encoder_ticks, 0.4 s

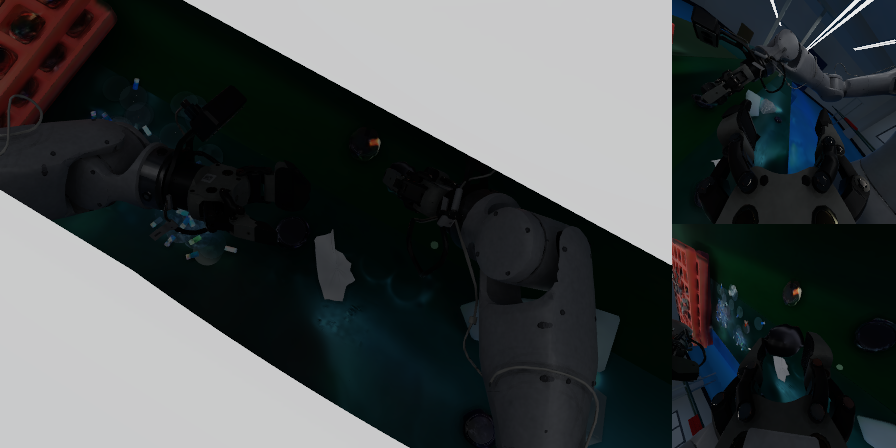R joints -43 -70 47 -67 -18 0 57, 514 -25 108, 23 67 -70, 37 -73 -57, 52. L joints 54 -44 -23 -81 16 -55 15, 374 63 231, 22 -96 17, -78 -7 62, 80. Camera 249 -72 933, 20 11 -97, 51 -86 0
1555,1249,2582,1286,1839,2046,2701,52,2658,1545,1787,1123,2227,1419,2215,80

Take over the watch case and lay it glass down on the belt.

1634,1157,2474,1423,1685,2101,2651,30,2602,1559,1841,1151,1836,1396,1902,81
